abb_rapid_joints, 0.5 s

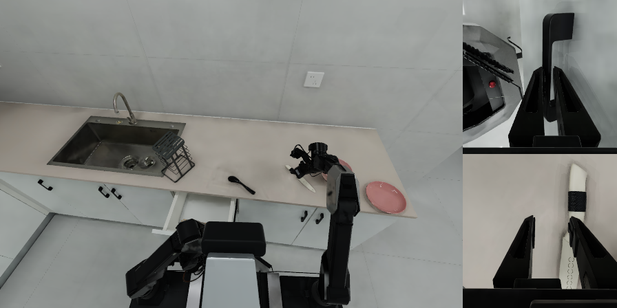R joints 1 134 -104 33 21 -37, 500 -288 70, 43 36 -83, 65 -76 1, 28. L joints -66 139 -12 -39 34 -151, 160 204 -124, 49 21 -85, 87 -8 48, 8. Camera -97 -12 903, 64 4 -76, 4 -100 -2
T_ROB_R: MoveAbsJ [0.5,133.7,-103.7,33.4,21.1,-37.3], vmax, fine, tool0;
T_ROB_R: g_MoveTo 28.3;
T_ROB_L: MoveAbsJ [-66.3,138.5,-12.3,-39.1,34.0,-151.3], vmax, fine, tool0;
T_ROB_L: g_MoveTo 8.0;

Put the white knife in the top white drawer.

T_ROB_R: MoveAbsJ [-4.9,133.2,-104.2,35.1,22.0,-38.2], vmax, fine, tool0;
T_ROB_R: g_MoveTo 29.6;
T_ROB_L: g_MoveTo 0.0;
